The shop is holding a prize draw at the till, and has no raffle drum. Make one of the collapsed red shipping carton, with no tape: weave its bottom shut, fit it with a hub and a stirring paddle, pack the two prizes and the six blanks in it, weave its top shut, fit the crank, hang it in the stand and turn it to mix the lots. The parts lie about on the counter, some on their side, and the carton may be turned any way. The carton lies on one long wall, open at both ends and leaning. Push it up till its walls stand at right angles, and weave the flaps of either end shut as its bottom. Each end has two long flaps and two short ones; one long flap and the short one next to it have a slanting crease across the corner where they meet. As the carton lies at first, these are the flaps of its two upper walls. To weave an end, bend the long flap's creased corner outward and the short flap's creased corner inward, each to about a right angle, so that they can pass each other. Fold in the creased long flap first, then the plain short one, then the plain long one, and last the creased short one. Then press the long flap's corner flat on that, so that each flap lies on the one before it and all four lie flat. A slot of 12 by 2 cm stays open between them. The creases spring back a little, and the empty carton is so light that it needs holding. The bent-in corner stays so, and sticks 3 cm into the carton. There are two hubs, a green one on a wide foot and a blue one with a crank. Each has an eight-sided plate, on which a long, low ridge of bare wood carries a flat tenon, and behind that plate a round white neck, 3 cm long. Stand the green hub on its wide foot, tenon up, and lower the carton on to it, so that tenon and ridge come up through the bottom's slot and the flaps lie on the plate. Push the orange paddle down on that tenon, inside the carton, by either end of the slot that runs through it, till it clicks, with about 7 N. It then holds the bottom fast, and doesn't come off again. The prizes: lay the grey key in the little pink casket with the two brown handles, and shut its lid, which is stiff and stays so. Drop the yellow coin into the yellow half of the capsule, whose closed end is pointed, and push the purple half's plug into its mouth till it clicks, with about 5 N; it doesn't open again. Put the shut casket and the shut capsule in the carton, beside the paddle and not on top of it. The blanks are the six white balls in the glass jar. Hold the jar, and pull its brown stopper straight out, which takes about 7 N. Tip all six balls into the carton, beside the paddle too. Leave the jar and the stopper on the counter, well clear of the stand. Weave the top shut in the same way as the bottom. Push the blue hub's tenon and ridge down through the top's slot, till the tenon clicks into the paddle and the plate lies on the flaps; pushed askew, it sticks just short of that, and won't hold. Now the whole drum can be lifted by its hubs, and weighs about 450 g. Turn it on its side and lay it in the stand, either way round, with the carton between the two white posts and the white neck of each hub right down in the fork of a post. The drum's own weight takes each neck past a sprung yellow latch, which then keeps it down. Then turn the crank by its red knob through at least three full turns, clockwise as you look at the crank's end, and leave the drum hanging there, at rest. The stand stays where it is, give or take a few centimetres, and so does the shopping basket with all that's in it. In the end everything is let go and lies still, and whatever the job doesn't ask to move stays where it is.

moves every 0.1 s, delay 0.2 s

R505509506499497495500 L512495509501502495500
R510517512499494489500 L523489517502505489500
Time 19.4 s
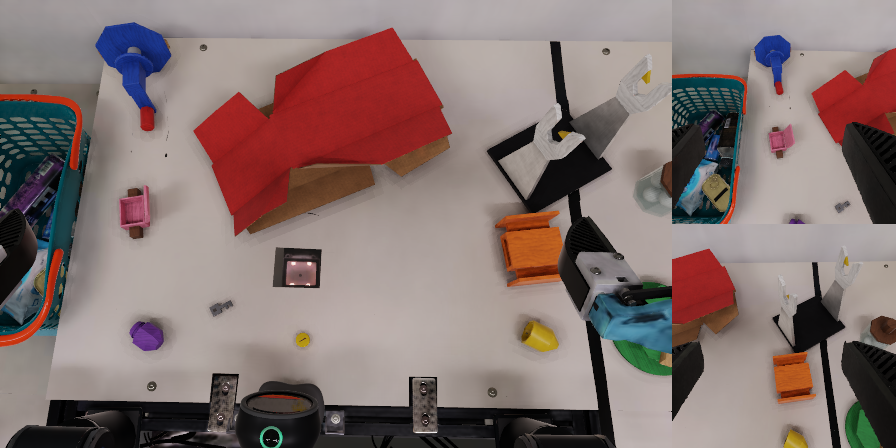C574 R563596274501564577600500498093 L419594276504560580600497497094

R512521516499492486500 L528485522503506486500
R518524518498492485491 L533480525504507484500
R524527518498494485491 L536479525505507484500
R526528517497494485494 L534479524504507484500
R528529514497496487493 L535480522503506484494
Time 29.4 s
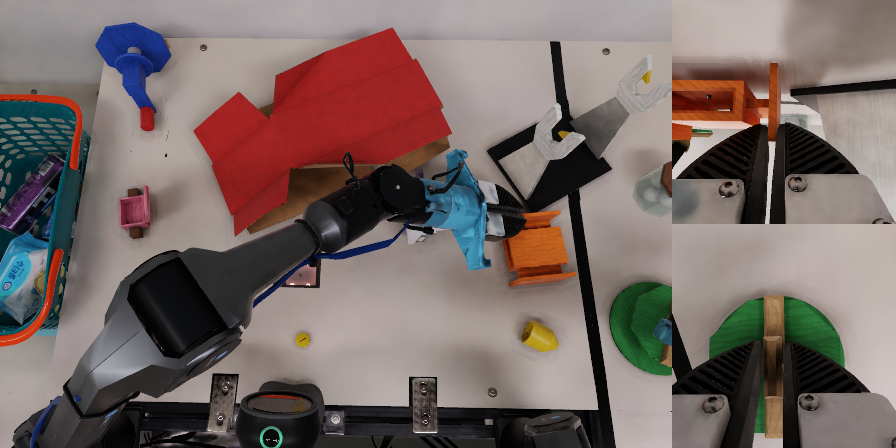C574 R614661260517587547593501464012 L563664297583555508490500600005

R498467499 L499464499
R499469499 L499466499
R501476500 L500472499
R501488500 L500482497
R502491500 L500491496
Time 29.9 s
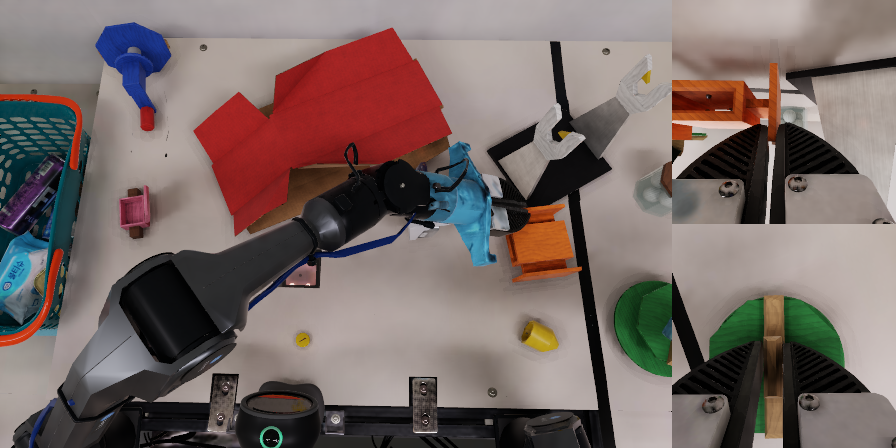C574 R612656260515587546593503464012 L563659298582556509489500599005

R503491501 L500492496
R503491501 L500492497
R503492501 L500492497
R502495500 L500493499
R501497500 L500496500
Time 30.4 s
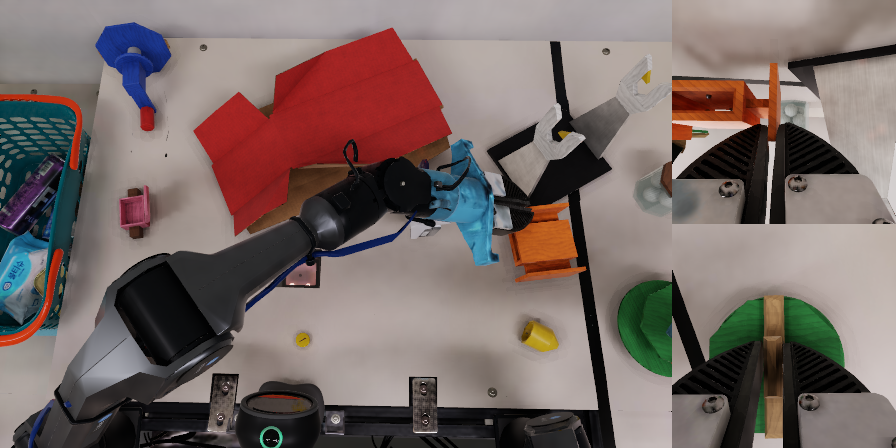C574 R613654260516587546593501464012 L563657297582556509490500599005

hold
hold
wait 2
L487493498504504503497
L474486495508508506497
L471486495508508507497
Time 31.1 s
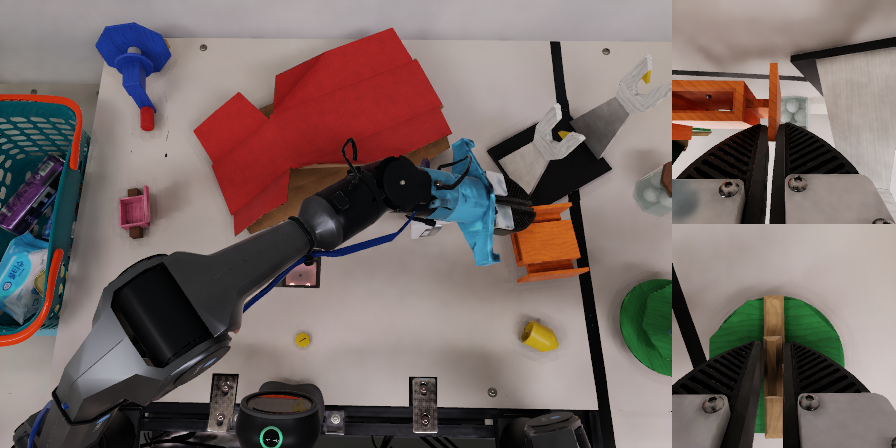C574 R613653260516587546594501465012 L563656297583556508491500600005

L466487495510509509497
L462489496511510511497
L466494496509509510497
R487495506500495500490 L468495497509509509497
R474490512500490500490 L468496496508508509497
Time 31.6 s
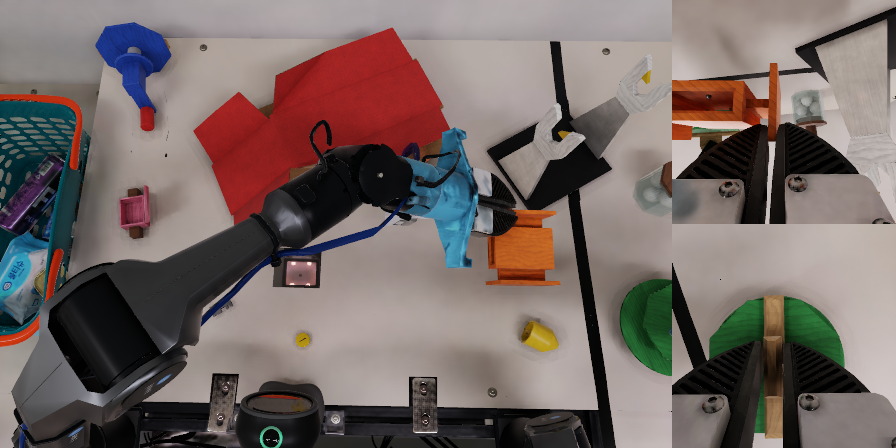C574 R613653260516587546594501465012 L552647293578562504505487599005

R464487517500486501490 L467496496509509509497
R471491513500489502490 L475499497507507507497
R470491512500489501490 L475499497507507507497
R468490513500488500490 L472500497508507508497
R462488515500486500490 L468498496509508509497
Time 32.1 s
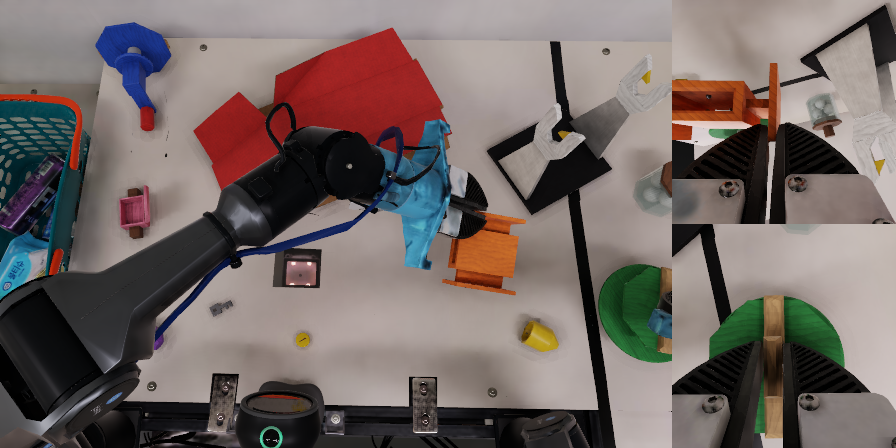C574 R603649265510587548597501478012 L541642291573569503518477596005

R471491511500490501490 L475499498507507507497
R470492511500490501490 L475500498507507507497
R468491512501489500490 L472501497507508508497
R462490514501487500490 L468500496509509509497
R471493510500491501490 L475502498507507508497
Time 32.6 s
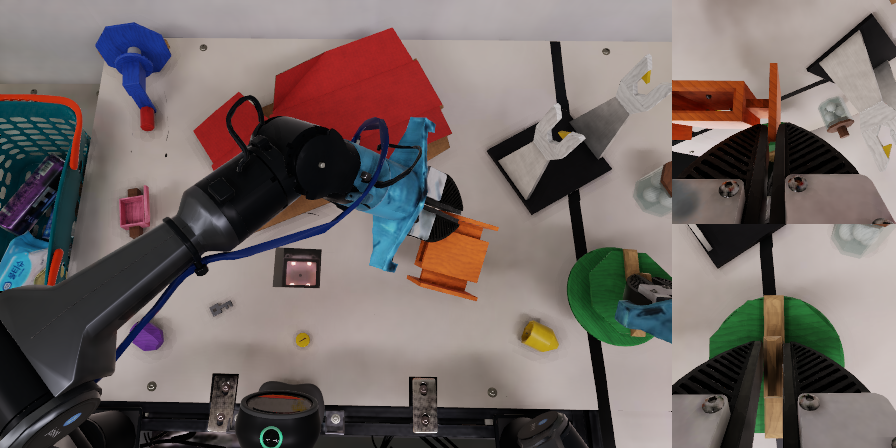C574 R590645270502587550600501494012 L532638289567574503530470590005

R471494509500491501490 L475502498507507507497
R467494510500490500490 L473502498507507508497
R461493512501487500490 L468502496508509509497
R472494510501491500490 L475503498507507507497
R473495511501492499490 L474503498507507507497
